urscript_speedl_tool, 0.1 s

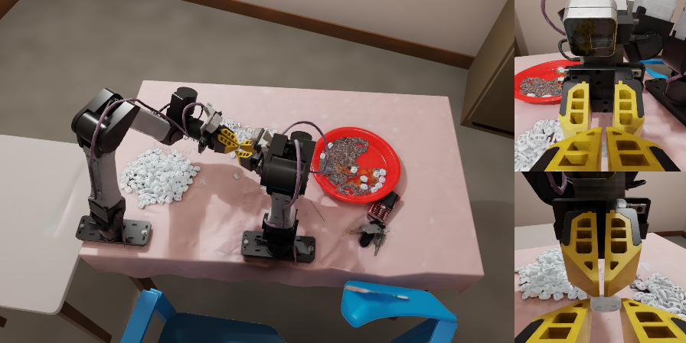R -49 1043 705, -91 8 40, 40 0 92, 20. L -65 1023 709, 91 10 -39, -39 -2 -92, 3. Camera 1162, 0 85 52, 100 0 0

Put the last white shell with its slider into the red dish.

speedl(in_tool([0.000, 0.000, 0.000, -0.01, 0.02, 0.02]), a=5) # right
rq_move(219) # right
speedl(in_tool([-0.002, 0.003, 0.005, 0.00, -0.02, -0.01]), a=5) # left
rq_move(249) # left
